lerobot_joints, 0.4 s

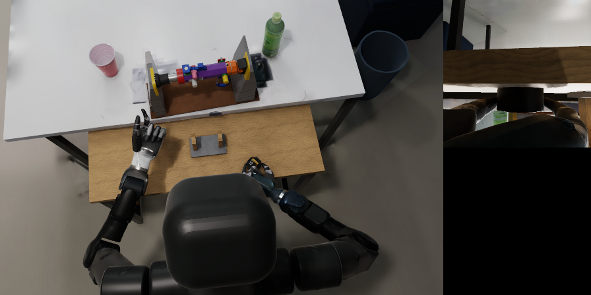R joints -7 -37 46 -4 -140 9 -9, 358 -153 -33, 86 -8 -51, 9 100 -1, 50, tips -20 89 158, -25 158 173, -25 101 110, -42 106 103, -57 111 98. L joints -16 27 -22 -14 -102 -5 9, 471 190 244, 51 -3 86, 82 -29 -49, 26, tips 7 94 164, 4 135 179, 26 102 112, 42 102 104, 58 110 101. Camera 7 -12 1219, 32 -2 -95, -11 -99 -1
{"right_j1.pos": -6.7, "right_j2.pos": -37.4, "right_j3.pos": 46.3, "right_j4.pos": -4.0, "right_j5.pos": -139.7, "right_j6.pos": 9.4, "right_j7.pos": -9.5, "right_grip.pos": 66, "right_thumb_x.pos": -19.8, "right_thumb_y.pos": 89.2, "right_thumb_z.pos": 158.4, "right_index_x.pos": -24.8, "right_index_y.pos": 157.9, "right_index_z.pos": 172.7, "right_middle_x.pos": -24.8, "right_middle_y.pos": 100.7, "right_middle_z.pos": 109.6, "right_ring_x.pos": -41.7, "right_ring_y.pos": 105.6, "right_ring_z.pos": 103.0, "right_little_x.pos": -57.1, "right_little_y.pos": 111.3, "right_little_z.pos": 97.9, "left_j1.pos": -16.3, "left_j2.pos": 26.6, "left_j3.pos": -21.7, "left_j4.pos": -14.3, "left_j5.pos": -102.1, "left_j6.pos": -5.2, "left_j7.pos": 9.4, "left_grip.pos": 34, "left_thumb_x.pos": 6.5, "left_thumb_y.pos": 94.5, "left_thumb_z.pos": 164.2, "left_index_x.pos": 3.6, "left_index_y.pos": 134.8, "left_index_z.pos": 179.5, "left_middle_x.pos": 26.0, "left_middle_y.pos": 101.9, "left_middle_z.pos": 112.2, "left_ring_x.pos": 42.1, "left_ring_y.pos": 102.5, "left_ring_z.pos": 103.6, "left_little_x.pos": 57.8, "left_little_y.pos": 109.6, "left_little_z.pos": 101.0}

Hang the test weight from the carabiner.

{"right_j1.pos": -12.4, "right_j2.pos": -36.5, "right_j3.pos": 42.5, "right_j4.pos": -14.0, "right_j5.pos": -134.9, "right_j6.pos": -1.9, "right_j7.pos": 1.9, "right_grip.pos": 1, "right_thumb_x.pos": -19.8, "right_thumb_y.pos": 88.5, "right_thumb_z.pos": 158.5, "right_index_x.pos": -24.8, "right_index_y.pos": 157.9, "right_index_z.pos": 172.7, "right_middle_x.pos": -24.8, "right_middle_y.pos": 100.7, "right_middle_z.pos": 109.6, "right_ring_x.pos": -41.7, "right_ring_y.pos": 105.6, "right_ring_z.pos": 103.0, "right_little_x.pos": -57.2, "right_little_y.pos": 111.3, "right_little_z.pos": 97.9, "left_j1.pos": -16.3, "left_j2.pos": 26.6, "left_j3.pos": -21.7, "left_j4.pos": -14.3, "left_j5.pos": -102.1, "left_j6.pos": -5.2, "left_j7.pos": 9.4, "left_grip.pos": 42, "left_thumb_x.pos": 6.5, "left_thumb_y.pos": 95.0, "left_thumb_z.pos": 164.0, "left_index_x.pos": 3.6, "left_index_y.pos": 134.5, "left_index_z.pos": 179.4, "left_middle_x.pos": 25.9, "left_middle_y.pos": 101.9, "left_middle_z.pos": 112.1, "left_ring_x.pos": 42.1, "left_ring_y.pos": 102.5, "left_ring_z.pos": 103.6, "left_little_x.pos": 57.8, "left_little_y.pos": 109.6, "left_little_z.pos": 101.0}
